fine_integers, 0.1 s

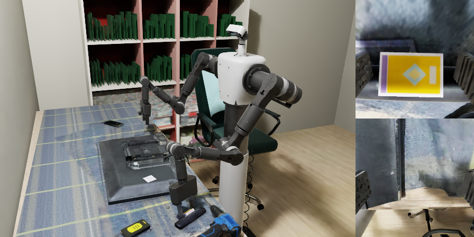R 487 -430 119, 2 1 -100, 0 -100 -1, 80. L 539 510 25, -8 16 -98, -89 -45 -1, 72. Camera 980 1619 903, -32 -88 -34, -94 34 0
48719,-42983,11945,-31329,51,-352,8000,53914,51010,2512,-25856,15833,2324,7211

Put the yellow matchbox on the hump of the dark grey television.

48714,-42970,11940,-31331,43,-350,8000,53822,51018,2295,-25886,15851,2417,4092
